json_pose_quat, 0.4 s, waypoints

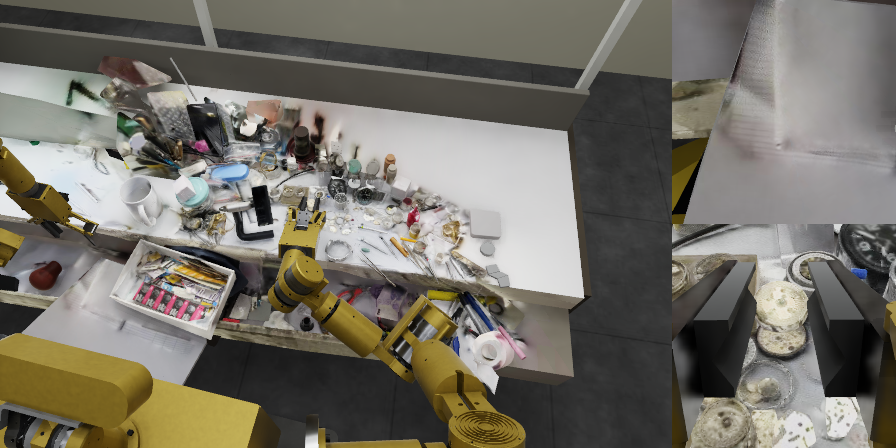R 595 -46 53, 88 11 -46, 12 -99 -1, 22. L 354 480 66, 1 0 -100, 0 -100 0, 91. Camera -43 -263 1099, 49 11 -87, 23 -97 0
{"right": {"position": [0.595, -0.046, 0.053], "rotation": [0.034, -0.854, -0.048, -0.517], "gripper": 0.022}, "left": {"position": [0.354, 0.480, 0.066], "rotation": [0.000, -1.000, -0.002, -0.005], "gripper": 0.091}}

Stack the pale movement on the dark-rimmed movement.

{"right": {"position": [0.598, -0.045, 0.032], "rotation": [0.033, -0.854, -0.049, -0.517], "gripper": 0.015}, "left": {"rotation": [0.001, -1.000, -0.003, -0.005]}}
